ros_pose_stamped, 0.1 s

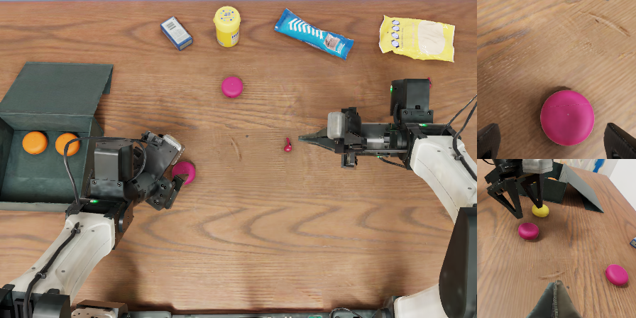R 326 -96 165, 15 94 -29, 97 -7 24, 0. L 304 160 64, 55 -41 -73, -59 -81 1, 68. Camera 31 31 906, 33 -1 -94, -1 -100 1
right_pose: {position: {x: 0.3264, y: -0.0962, z: 0.1655}, orientation: {x: -0.540, y: -0.597, z: -0.496, w: 0.327}}
right_gripper: {position: 0.0000}
left_pose: {position: {x: 0.3036, y: 0.1601, z: 0.0637}, orientation: {x: 0.885, y: -0.288, z: 0.347, w: 0.117}}
left_gripper: {position: 0.0675}

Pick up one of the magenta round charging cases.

right_pose: {position: {x: 0.3265, y: -0.0962, z: 0.1657}, orientation: {x: -0.539, y: -0.597, z: -0.496, w: 0.326}}
left_pose: {position: {x: 0.3031, y: 0.1544, z: 0.0554}, orientation: {x: 0.890, y: -0.272, z: 0.350, w: 0.110}}
left_gripper: {position: 0.0679}
